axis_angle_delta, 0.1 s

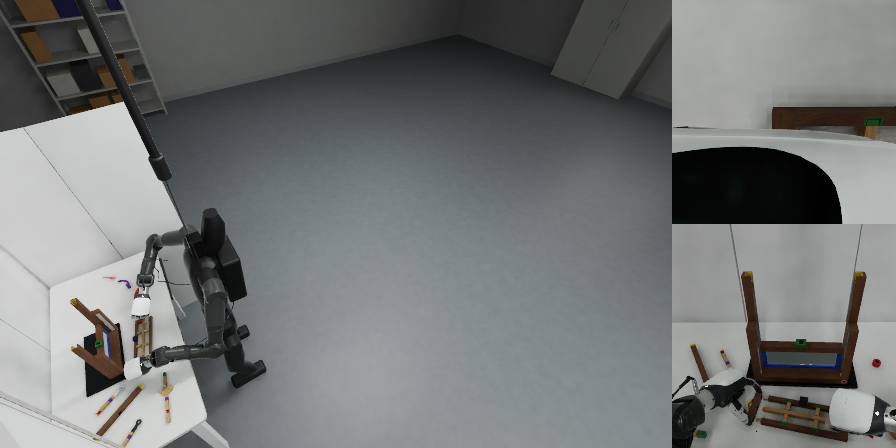R 383 -99 13, 1 0 -100, 20 98 1, 19, tips -58 132 172, -53 174 166, -41 122 106, -58 127 97, -85 124 93. L 446 140 15, -9 -49 -87, 98 -20 1, 82, tips -4 100 190, -5 204 180, 5 124 115, 24 130 113, 45 130 116. Camera -29 1224 1692, -37 -59 -72, -84 53 0

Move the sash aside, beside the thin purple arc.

right rotation: 0.14 0.98 -0.13 0.1; gripper: 0.0; index: 0.0 0.0 0.0
left position: -0.1 -0.2 0.1; rotation: -0.04 -0.50 0.86 0.3; gripper: 5.9; thumb: 0.0 0.0 0.0; index: 0.0 0.0 0.0
